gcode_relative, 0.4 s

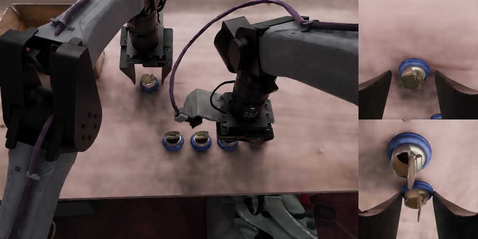R 342 -141 21, -2 0 -100, 100 2 -2, 42. L 488 85 19, 18 2 -98, 2 -100 -2, 61. Camera 58 5 544, 52 1 -86, 2 -100 0

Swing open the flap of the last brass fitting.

T1 G91 G1 X0.8 Y0.8 Z0.5 A0.0 B0.2 C0.1 S20.5
T2 G91 G1 X0.9 Y0.0 Z0.9 A0.0 B-0.3 C0.2 S60.1
